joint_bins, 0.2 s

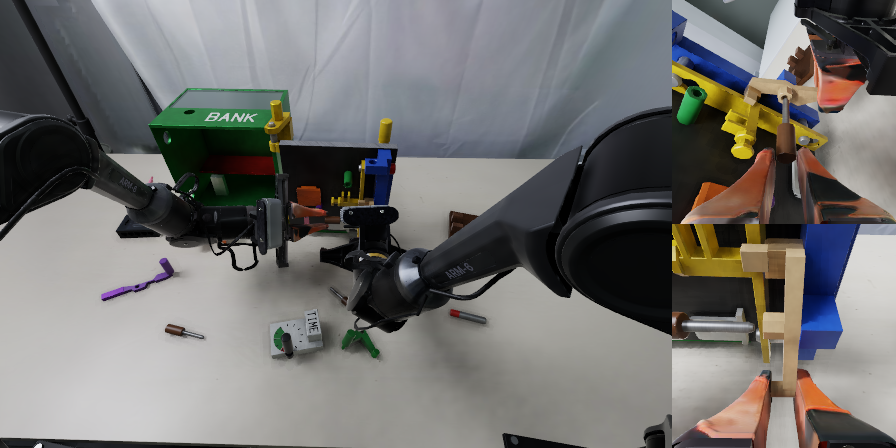R joints 53 118 -48 75 -45 -29, 366 -72 59, 85 -4 -52, -4 -100 0, 15. L joints -6 130 -60 69 -68 32, 389 16 98, 27 -94 -21, -55 3 -84, 13. Camera -14 -12 481, 72 0 -70, 0 -100 0

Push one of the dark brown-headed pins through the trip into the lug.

128 128 128 128 128 128 0 128 128 128 128 128 128 0
